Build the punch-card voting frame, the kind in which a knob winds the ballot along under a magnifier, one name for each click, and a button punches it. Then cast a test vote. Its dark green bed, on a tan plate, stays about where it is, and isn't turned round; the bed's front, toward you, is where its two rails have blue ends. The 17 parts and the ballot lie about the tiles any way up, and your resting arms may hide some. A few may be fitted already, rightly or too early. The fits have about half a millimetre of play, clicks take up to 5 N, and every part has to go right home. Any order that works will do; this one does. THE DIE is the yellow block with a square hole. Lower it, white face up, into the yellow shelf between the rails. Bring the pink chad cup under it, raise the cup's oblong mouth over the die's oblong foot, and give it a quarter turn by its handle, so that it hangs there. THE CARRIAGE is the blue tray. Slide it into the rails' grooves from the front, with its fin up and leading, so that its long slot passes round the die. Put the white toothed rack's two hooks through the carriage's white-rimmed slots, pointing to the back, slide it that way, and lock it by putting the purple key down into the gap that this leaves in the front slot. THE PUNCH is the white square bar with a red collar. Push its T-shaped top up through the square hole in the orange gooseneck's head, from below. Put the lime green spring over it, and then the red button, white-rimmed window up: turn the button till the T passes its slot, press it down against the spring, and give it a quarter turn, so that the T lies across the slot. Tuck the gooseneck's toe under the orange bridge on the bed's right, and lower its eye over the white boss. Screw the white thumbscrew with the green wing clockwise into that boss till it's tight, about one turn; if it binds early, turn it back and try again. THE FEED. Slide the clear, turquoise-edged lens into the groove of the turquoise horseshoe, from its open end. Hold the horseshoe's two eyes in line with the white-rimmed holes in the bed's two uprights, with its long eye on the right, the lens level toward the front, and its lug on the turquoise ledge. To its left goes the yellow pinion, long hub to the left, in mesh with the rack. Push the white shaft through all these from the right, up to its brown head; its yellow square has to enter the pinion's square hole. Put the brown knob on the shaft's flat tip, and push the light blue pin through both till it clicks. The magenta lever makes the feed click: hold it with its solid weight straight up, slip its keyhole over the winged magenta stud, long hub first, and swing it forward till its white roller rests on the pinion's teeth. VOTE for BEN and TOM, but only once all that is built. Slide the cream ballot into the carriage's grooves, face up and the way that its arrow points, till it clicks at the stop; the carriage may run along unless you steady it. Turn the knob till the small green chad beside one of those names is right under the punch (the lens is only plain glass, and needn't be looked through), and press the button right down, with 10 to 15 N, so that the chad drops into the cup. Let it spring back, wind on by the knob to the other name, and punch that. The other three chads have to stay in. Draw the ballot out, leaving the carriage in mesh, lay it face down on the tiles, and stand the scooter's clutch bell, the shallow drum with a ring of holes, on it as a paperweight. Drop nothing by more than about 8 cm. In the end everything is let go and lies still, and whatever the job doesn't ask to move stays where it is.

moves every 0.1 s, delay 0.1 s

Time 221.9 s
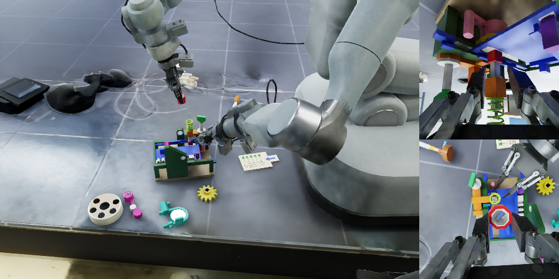C541 R472657481526597503517499401027e500547545 L484693473436562545443500418028e545596369

R503523501
R503518500
R504514500
R504512501
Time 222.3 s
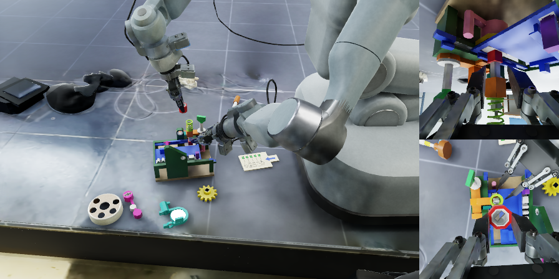C541 R473664481526597504516499401027e500550543 L484693473436562545443500418028e545596369

R504510501
R503509501
R502509501
R503509501
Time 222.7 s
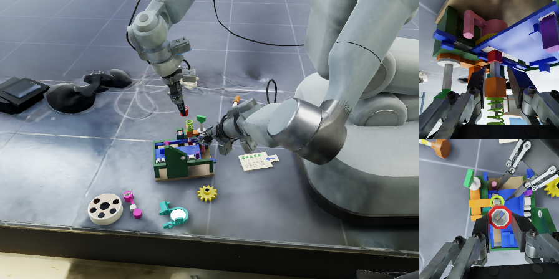C541 R473668481526597504517499401027e500552543 L484693473436562545443500418028e545596369

R503509500
R503506500
R502503501
R501501501
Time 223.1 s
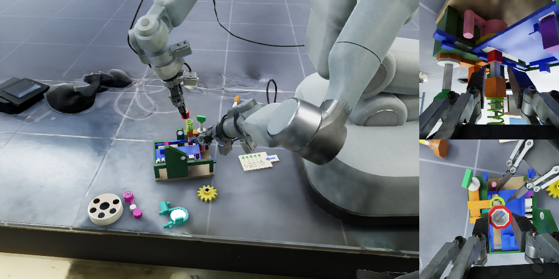C541 R474670481526596504516499401027e500554542 L484693473436562545443500418028e545597370

R501501501
R501501501
R501501501
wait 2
L497504503
L493508506
L491510506
L489509504
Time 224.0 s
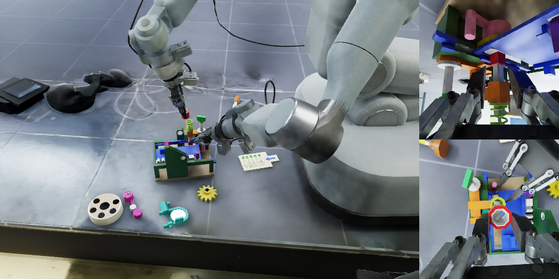C541 R474670481526596504516500401027e500554542 L482696476436562545442500418028e544597371

L493505502
L495503500
L496502500
L496502501
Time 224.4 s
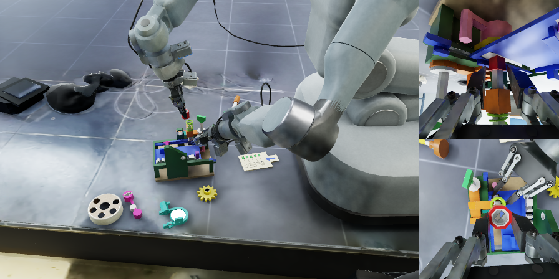C541 R474670481526596504516500401027e500554542 L480697476436563545443500418028e543599374

L497502502
L497501501500499500495
L499500499500499500495
L499500498500499500494
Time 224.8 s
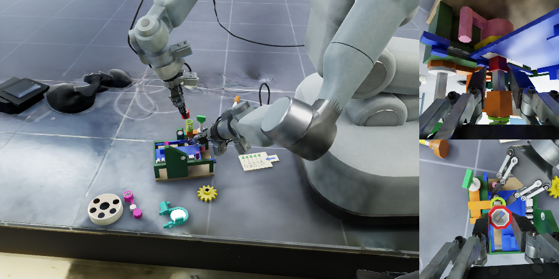C541 R474670481526596504516500401027e500554542 L479698477436562545443500418024e543599375

L500500499500500500494
L500500499500500500494
L500500499500500500495
L500500499500500500507
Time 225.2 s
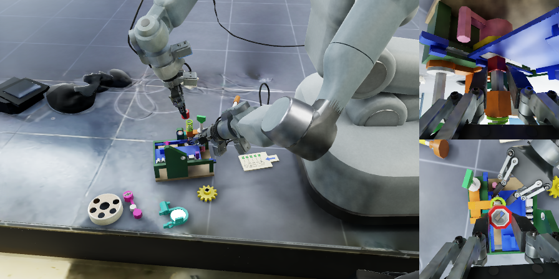C541 R474670481526596504516500401027e500554542 L479698477436562545443500418023e543599374

L500499499
L500497499
L500495499
L499494500
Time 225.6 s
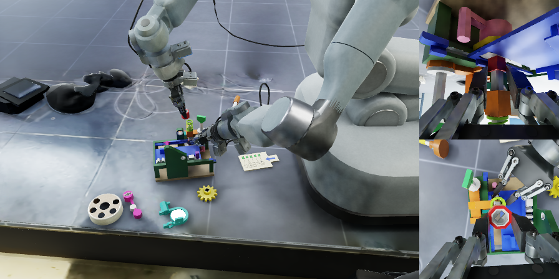C541 R474670481526596504516500401027e500554542 L480697477436563545443500418024e543599374

L499493501
L498493501
L498492501
L498491502
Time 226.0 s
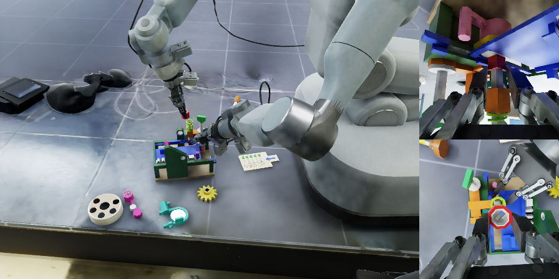C541 R474670481526596504516500401027e500554542 L480697476436563544443500418024e543598373

L497490502
L497490502
L497493502
L497496502
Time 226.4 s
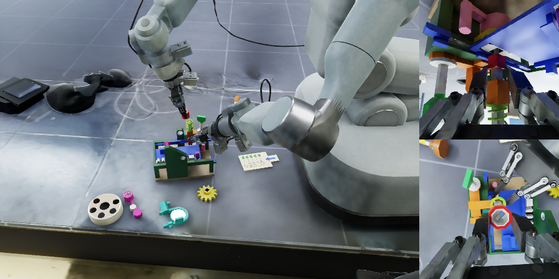C541 R474670481526596504516500401027e500554542 L480694476436563544443500418023e543597372

L497497502
L497497502
L497497502
L497497502
L497497502
L498497501
L498497501
L498497501
L498498501
L498498501
L498498501
L498498501
L499498501
L499498501
L499498501
L499498501
L499498501
L499499501
L499499501
L499498501
L499497501
L499496501
L499495501
L499495501
L499496501
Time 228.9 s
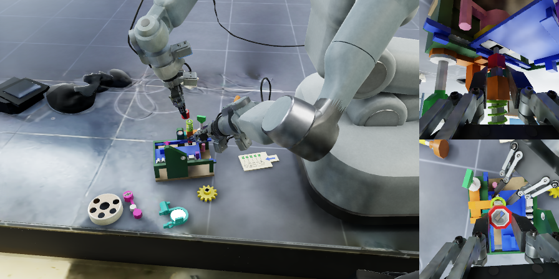C541 R474670481526596504516500401027e501554543 L480693477436563544443500418023e543597372

L499497501
L499497501
L499497501
L499497501
L499497501
L499498501
L499498501
L499498501
L499498501
L499498501
L499498501
L499498501
L499499501
hold
R500500501500507500490 L499498501
R500500502500515500490 L499498501
R499499503501517501490 L499497501
